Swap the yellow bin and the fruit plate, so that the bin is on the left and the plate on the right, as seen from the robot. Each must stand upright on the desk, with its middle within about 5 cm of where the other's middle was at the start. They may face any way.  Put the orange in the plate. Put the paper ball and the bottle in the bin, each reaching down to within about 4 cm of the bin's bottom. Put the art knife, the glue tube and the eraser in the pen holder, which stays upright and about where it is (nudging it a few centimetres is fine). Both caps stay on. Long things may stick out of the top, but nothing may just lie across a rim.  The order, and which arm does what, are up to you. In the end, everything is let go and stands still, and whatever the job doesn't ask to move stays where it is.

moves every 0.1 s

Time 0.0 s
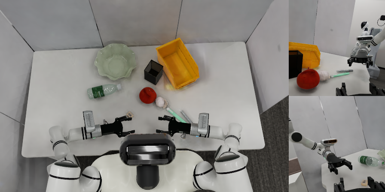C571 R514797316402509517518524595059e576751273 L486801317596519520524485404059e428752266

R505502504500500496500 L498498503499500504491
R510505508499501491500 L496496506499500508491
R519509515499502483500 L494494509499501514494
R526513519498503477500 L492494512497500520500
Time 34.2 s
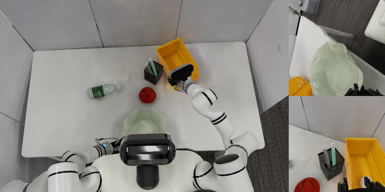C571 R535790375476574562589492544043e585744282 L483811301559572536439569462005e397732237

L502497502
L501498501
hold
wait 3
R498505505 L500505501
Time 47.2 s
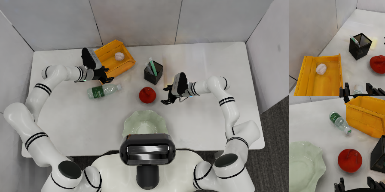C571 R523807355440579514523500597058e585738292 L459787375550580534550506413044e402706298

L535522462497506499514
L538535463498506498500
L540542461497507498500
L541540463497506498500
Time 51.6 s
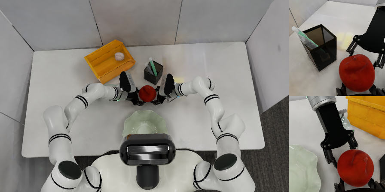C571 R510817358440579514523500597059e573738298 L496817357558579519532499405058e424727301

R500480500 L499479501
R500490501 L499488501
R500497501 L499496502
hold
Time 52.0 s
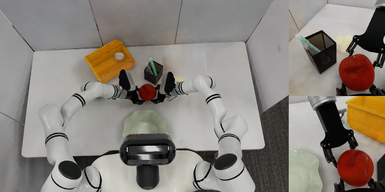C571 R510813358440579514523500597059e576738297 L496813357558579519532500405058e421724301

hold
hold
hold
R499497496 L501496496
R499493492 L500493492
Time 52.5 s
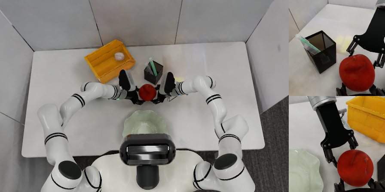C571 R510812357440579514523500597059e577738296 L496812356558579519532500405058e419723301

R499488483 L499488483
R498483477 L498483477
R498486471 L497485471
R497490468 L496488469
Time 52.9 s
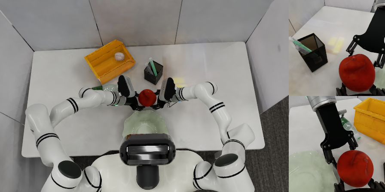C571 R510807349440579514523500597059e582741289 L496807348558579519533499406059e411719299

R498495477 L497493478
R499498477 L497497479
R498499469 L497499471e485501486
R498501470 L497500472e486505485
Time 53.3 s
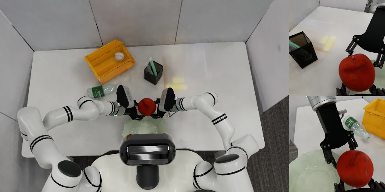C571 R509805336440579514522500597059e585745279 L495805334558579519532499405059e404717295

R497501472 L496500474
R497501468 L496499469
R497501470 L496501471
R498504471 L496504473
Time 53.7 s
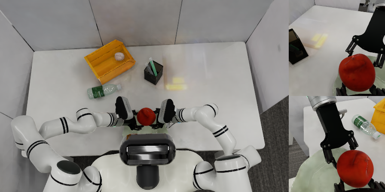C571 R508805324440579514522500598059e587748269 L494805323558579519532500405059e400720288

R498507468 L497507470
R498506478e505500480 L498507477e494516476
R498511485e504499484 L499512482e498516478
R500516486 L500516483
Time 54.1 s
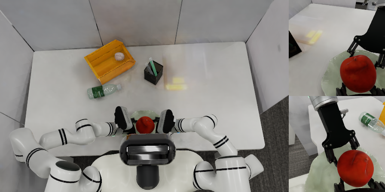C571 R507809314440579514522500598059e588748260 L493810314558579520532500405059e398726279

R500513488 L500513485
R499512495 L500512493
R498514496 L501513495
R499514495 L501513494
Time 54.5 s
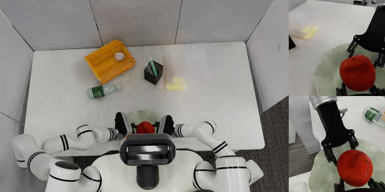C571 R508815311440579514522500598059e588749256 L493815310558579519532500405059e399730275

R499511499 L501511497
R499509501e503498502 L501509499
R498507500e505498503 L501507500
R499505501 L502505500
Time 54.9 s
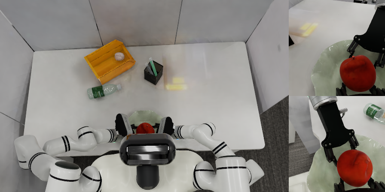C571 R507819310440579514523500597059e588749256 L493819310558579520532500405059e400731274

R499505501 L501505499
R499503501 L501503499
R498503501 L501503499
R498504501 L501505499
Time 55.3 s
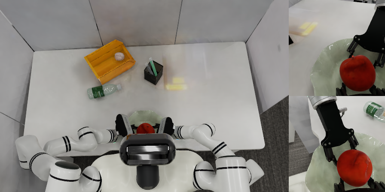C571 R508821310440579514523500597059e588749256 L493821310558579520532500405059e400732274

R498503501 L501504499
R498501501
R498500501e503498503
R498499500e503498503
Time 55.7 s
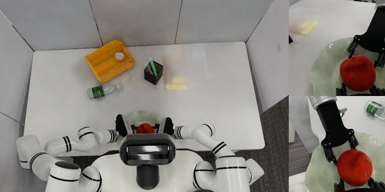C571 R508822310440579514523500597059e588749257 L493822310558579520532500405059e401732274

hold
R499499501
R498499501
R498499501
R499499501
R498499501
R498499501
R498499501
R498499501
R498499501
R498499501
R499499501
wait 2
R501498501 L498499499
R504497500 L496498499
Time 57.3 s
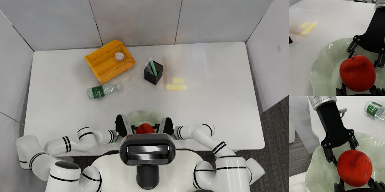C571 R507821310440578514523500597059e589748257 L493821310558579519532500405059e400731274

R510489499 L491490497
R516483497 L486484496
R520471495499501499500 L479473501
R522461494498502498500 L476464504
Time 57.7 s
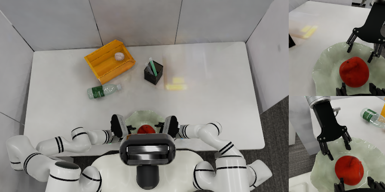C571 R512810310439578515524500597059e594745256 L489811308560578519531499405059e395725274

R520463497493505499483 L476460518502500504500e483466507
R519470499488507499483 L475460530503500507500e489463517
R516482503483512500490 L476471544503500508500
R515494505478516501500e498500520 L475483553503501509500
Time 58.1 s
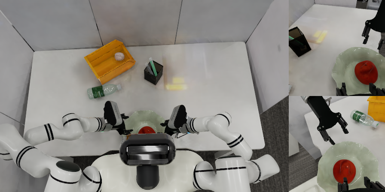C571 R518799311440579509540520590042e599742262 L480798320553582520530504405059e391711282

R516501507476517501500e496500520 L474498562504500510500
R512500506475517502500 L476508564504500510500e517498525
R513499506475518503500 L476514562503500510500e521508523
R515499507476518502500 L480514559503500509500
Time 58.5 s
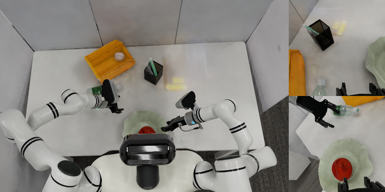C571 R524798315437578496560551562042e597741270 L469801346541588525528514405059e398708293

R515500507475518502500 L482513557503500508500
R515500508475518502500 L484512556502500508500
R513507507479516502500 L489508540501500506500
R511514506482513501500 L496504525501500503500
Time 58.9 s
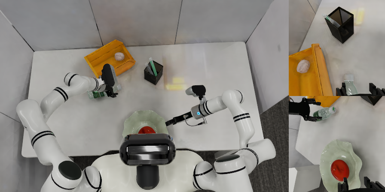C571 R529801318433573488569568525042e596739277 L462806366532591528525520405059e408711301

R507517503488508501500 L497503511e508507503
R503516501494504501500 L499500504
R501509500497502500500
R500503499 L496500501
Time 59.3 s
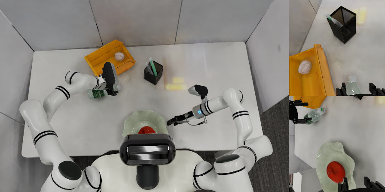C571 R530806319431571486570570515042e595740280 L463806368532591528525520405059e410712302

L496500501
R501501498 L497500501
R501501499 L497500501
R502501499 L497500501
L497500501
L497500501
L498499501
L498499501
hold
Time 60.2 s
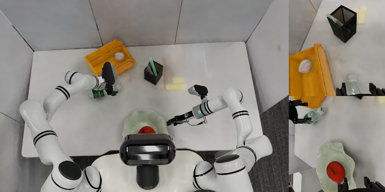C571 R530806319432571486570570515042e595740280 L462806368531591528525520405059e410712302

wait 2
R495506499 L501507503
R490511498 L504514505
R481519496500498501500 L512524506
R477524496 L516530508
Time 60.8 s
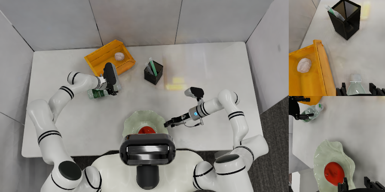C571 R526812318432572485570570516042e591742280 L462814371530591528525521406059e415716303

R477520497 L516527505
R481515497 L516520504
R487510498500499500460 L511513503500501499495
R491507498500499500460 L509508502500501499495
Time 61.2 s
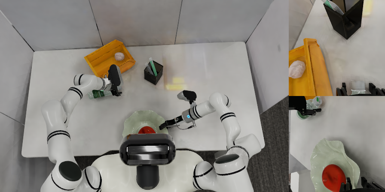C571 R520818317432572484570570516018e587744281 L466822372531591528525521405056e424722304

R494503500501500500472 L505504501500500499490
R497501499500500500492 L504501501500500499490
R501503499 L503499501500500500490
R501503499 L502499500500500500490
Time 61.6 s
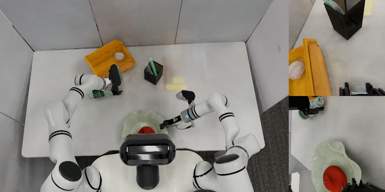C571 R519818317432571484569570516005e586744281 L467822373531591528526520405045e426723304

R501503499 L502500500500501500490
R501503499 L500500500500500500490
R501502499 L502499500500500500490
R501502499 L501500500501500500490
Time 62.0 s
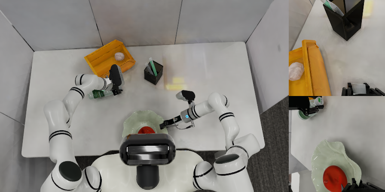C571 R519818317432571484569570516005e586744281 L468822373532591528525520405031e426723304

R501503499 L499500500501500500490
R501503499 L499500500500500500495
R501502499 L499500501500500500495
R501502499 L500500501500500500495
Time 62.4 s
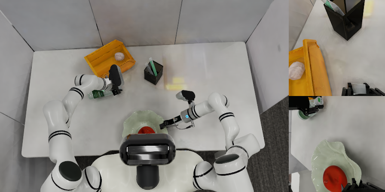C571 R519818317432571484569570516005e586744281 L467822373532591528526521406031e425723304

R501503499 L500500500500500500505
R501503499
R502497499 L498494499499500500500
R502491500 L496487498498499499500
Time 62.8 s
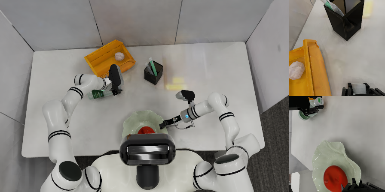C571 R519816317432571484569570517004e587744280 L467821372532591527526519405031e424721304

R513486506500506500496 L490472498496497497500
R523483512500512500497 L485461498495495496500
R537487520500519500497 L476455498495494496500
R545492525500523500497 L471454495494494495500
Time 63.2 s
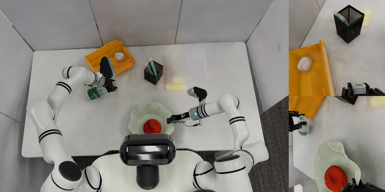C571 R530811324430571498571570502004e593743274 L461805370536591522533510406031e414713304

R552496529500527500497 L466452494494494496500
R551496530500527500497 L466451494495495496500
R551496530500527500497 L471448495497496496500
R551496530500527500497 L475446496498496497500
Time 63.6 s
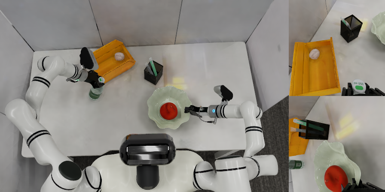C571 R551809337435572525567570474004e598742265 L448785367539590518540501408031e405702301

R547496531500527500497 L485442499499497498500
R543497532501527500497 L491439502e494473498
R527499538501528500497e486511490 L498436503e499473501
R512501542500530501497e477516495 L500437503501499500500
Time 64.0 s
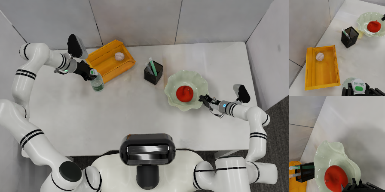C571 R567809352451572549551569448004e596744260 L444762366540590518542499409031e402691300

R495501547501529501497 L503440513502494498500
R492502549502529500497 L505443523504490497500
R484501549503525499497 L507450534505483495500
R479501547502522499497 L509453543507478493500
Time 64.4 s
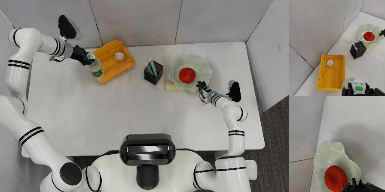C571 R565811371476573565525569432004e582750264 L445741376539587530560500420031e405681301

R472505538502514500497 L508455548508477494500
R468508531502508500497 L508455549508476494500
R477513518501504501497e491498516 L508468544508479495500
R484512512e504497510 L508480538507483495500
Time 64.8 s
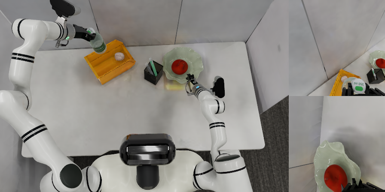C571 R554815381483571568517570431004e572752272 L447727395533580550584500445030e409677304

R500510506501501499537 L505512523504489497500
R501508501500501499537 L505535513503495499500
R498503500500500500527e511497502 L501553504e490534500
R498500501500500501508e515496503 L500553504e492537499
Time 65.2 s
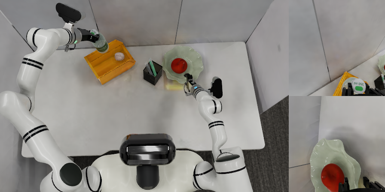C571 R553818382483572568517570430039e574751273 L448742399529579554588501452030e408685304

R505498502 L503540503501499499500
R503499501 L503526501
L502509503
Re506498501 L501501502
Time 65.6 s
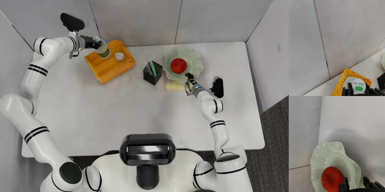C571 R554818382484572568517570430039e576751274 L448752399529578555588500453030e407692304

Re506498501 L502497503
R502499501 L502497503
L502497503
L502496502
L503496502
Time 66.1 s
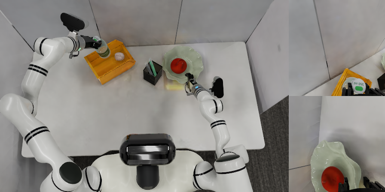C571 R554818382484571568517570430039e577750274 L448752399529578555588500453030e407692304

L502497502
L501497502
L501497502
L502497502
L502497502
L502497502
L502497502
L501497502
L501498501
